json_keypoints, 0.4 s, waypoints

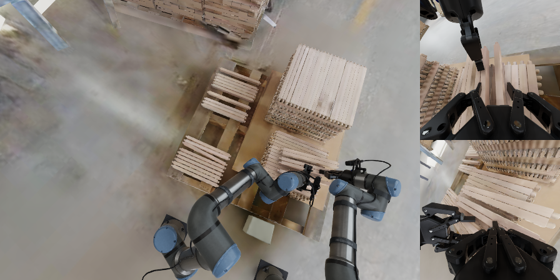R 633 -321 309, 9 61 -78, 54 -69 -48, 0. L 581 -264 307, 42 -54 -73, -90 -13 -42, 63. Camera 238 162 1439, 27 12 -96, 40 -92 0
{"right": {"points": [621.5, -394.5, 403.1, 627.2, -313.8, 313.9, 637.9, -327.7, 304.2]}, "left": {"points": [530.9, -199.4, 395.1, 543.6, -269.4, 289.8, 618.5, -258.8, 324.7]}}

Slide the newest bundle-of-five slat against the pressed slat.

{"right": {"points": [620.3, -393.0, 399.6, 625.5, -312.3, 310.4, 636.2, -326.2, 300.7]}, "left": {"points": [536.8, -197.6, 385.6, 549.9, -267.5, 280.2, 625.2, -256.8, 316.0]}}
